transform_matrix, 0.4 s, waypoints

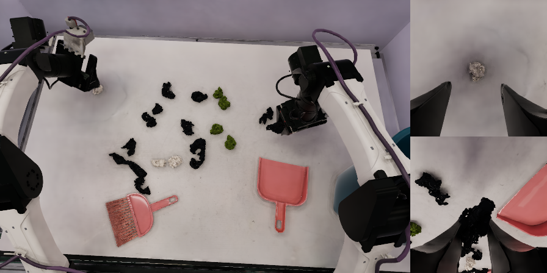R 425 -208 90, 4 -13 -99, -94 -34 0, 28. L 562 368 81, 55 -27 -79, -44 -90 0, 65. Camera 147 2 763, 34 1 -94, 4 -100 1
right matrix: 0.334 -0.941 0.044 0.425 -0.932 -0.337 -0.130 -0.208 0.138 0.002 -0.990 0.090; gripper: 0.028
left matrix: 0.714 -0.436 0.547 0.562 -0.345 -0.900 -0.266 0.368 0.609 0.001 -0.793 0.081; gripper: 0.065

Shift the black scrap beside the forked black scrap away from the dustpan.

right matrix: 0.445 -0.893 0.060 0.426 -0.885 -0.449 -0.124 -0.201 0.138 0.002 -0.990 0.091; gripper: 0.024
left matrix: 0.719 -0.449 0.531 0.547 -0.364 -0.894 -0.262 0.351 0.592 -0.005 -0.806 0.093
